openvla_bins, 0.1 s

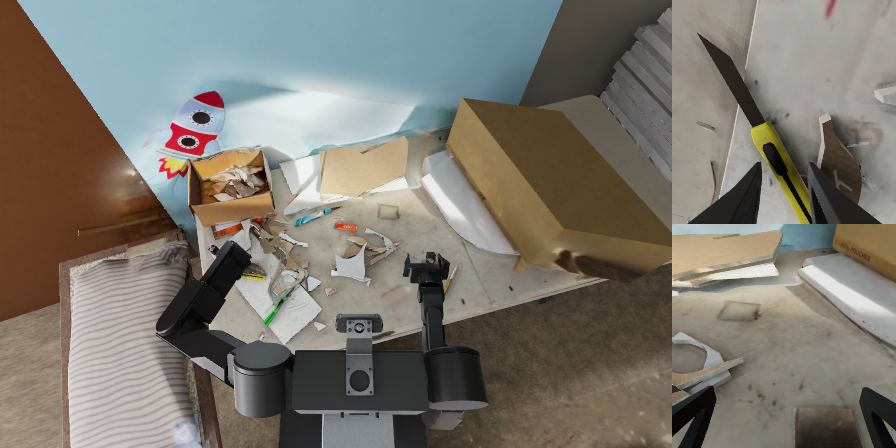R 295 111 1357, 3 -65 76, 100 0 -4, 99. L -334 171 1415, 3 47 88, 53 -75 38, 31. Camera 1355, -2 -48 -88

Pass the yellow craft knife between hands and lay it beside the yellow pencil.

128 128 128 128 128 128 253 127 129 129 128 128 128 83
